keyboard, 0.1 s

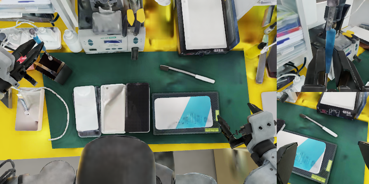R 273 671 30, -30 59 75, 94 4 35, 82. L -210 588 182, 60 18 78, 79 4 -62, 10. Camera 854, 3 99 12, 100 -3 0

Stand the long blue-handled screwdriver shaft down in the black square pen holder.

L> a4 f1 w1 q1 l1 x10
